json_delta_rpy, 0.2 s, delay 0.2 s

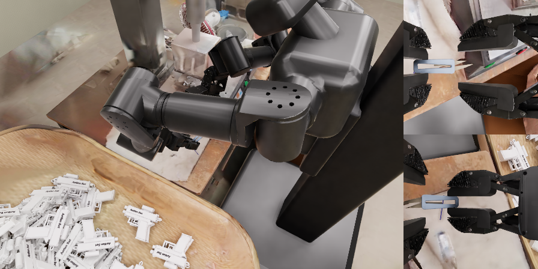R 296 -16 122, 3 41 -91, 96 -28 -9, 47. L 310 36 93, -26 -63 -73, -95 29 9, 20. Camera -15 549 975, 28 -51 -81, -88 -48 0

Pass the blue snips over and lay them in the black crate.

{"right": {"position": {"x": 0.3, "y": 2.5, "z": -7.4}, "rotation": {"roll": 0.2, "pitch": -0.1, "yaw": 0.3}, "grip": 0.06}, "left": {"grip": 0.00}}
